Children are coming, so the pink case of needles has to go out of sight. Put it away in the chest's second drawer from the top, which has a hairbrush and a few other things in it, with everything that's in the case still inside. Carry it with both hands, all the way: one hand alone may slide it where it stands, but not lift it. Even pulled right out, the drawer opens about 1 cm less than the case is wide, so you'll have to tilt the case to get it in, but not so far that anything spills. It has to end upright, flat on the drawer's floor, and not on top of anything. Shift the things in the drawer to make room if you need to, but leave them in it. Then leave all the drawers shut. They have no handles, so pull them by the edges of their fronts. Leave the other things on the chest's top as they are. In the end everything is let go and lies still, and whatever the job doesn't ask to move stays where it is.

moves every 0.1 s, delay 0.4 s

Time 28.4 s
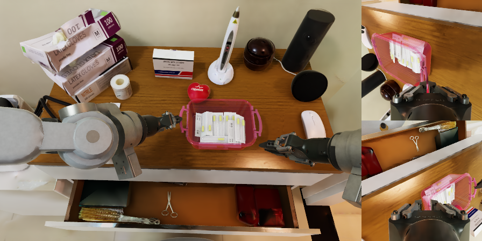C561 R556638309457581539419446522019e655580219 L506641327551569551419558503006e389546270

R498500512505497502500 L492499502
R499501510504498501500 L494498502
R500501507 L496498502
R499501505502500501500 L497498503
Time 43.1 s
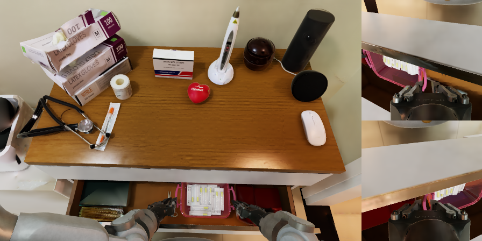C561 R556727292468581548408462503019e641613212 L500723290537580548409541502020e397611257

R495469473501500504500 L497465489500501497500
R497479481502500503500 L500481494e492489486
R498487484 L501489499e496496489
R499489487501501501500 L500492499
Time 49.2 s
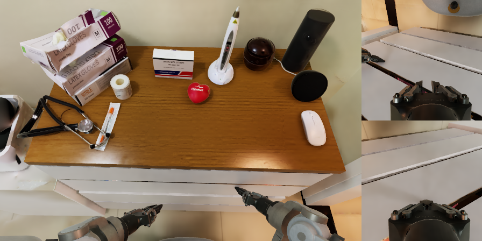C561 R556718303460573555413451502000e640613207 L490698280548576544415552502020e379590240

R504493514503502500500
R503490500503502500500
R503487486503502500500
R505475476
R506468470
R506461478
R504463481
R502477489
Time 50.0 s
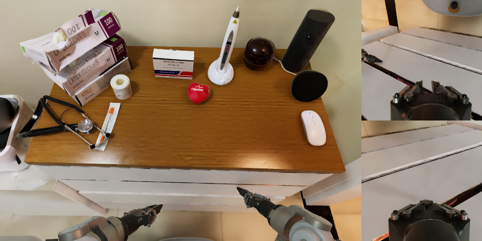C561 R557714300461572558413451503000e642609206 L490698280548576544415552502020e379590240

R500492496
hold
hold
hold
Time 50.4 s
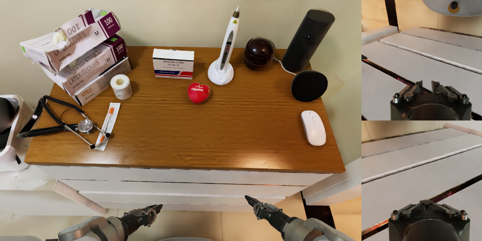C561 R559702291461572558413451503000e649596205 L490698280548576544415552502020e379590240

R500499501500500500525
R500499500500500500525
R500499500500500500521
R500500500500500500506
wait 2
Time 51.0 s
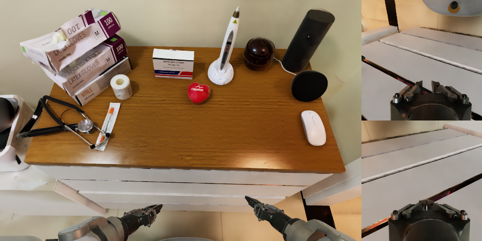C561 R559701291461572558413451503011e650594205 L490698280548576544415552502020e379590240

hold
hold
hold
hold
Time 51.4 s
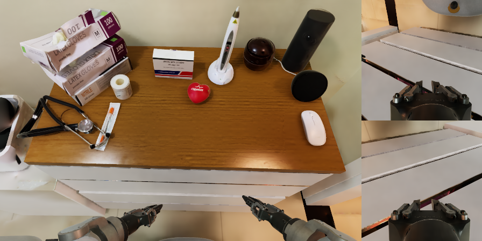C561 R559700291461572558413451503024e650594205 L490698280548576544415552502020e379590240

hold
hold
hold
hold
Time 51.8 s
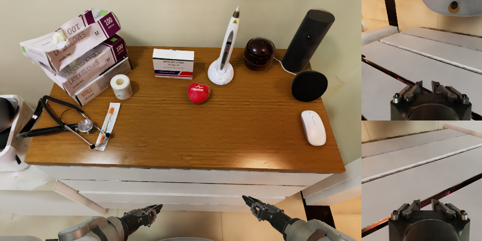C561 R559700291461572558413451503024e650594205 L490698280548576544415552502020e379590240

hold
hold
hold
hold
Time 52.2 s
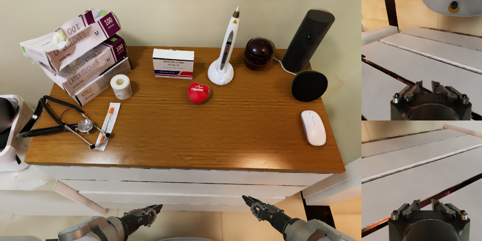C561 R559700291461572558413451503024e650594205 L490698280548576544415552502020e379590240

hold
hold
hold
hold
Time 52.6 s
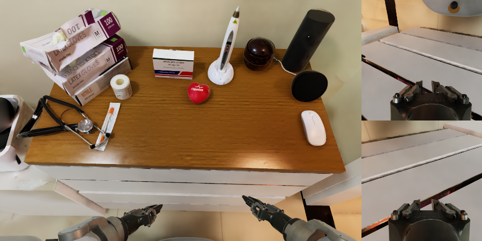C561 R559700291461572558413451503024e650594205 L490698280548576544415552502020e379590240

done
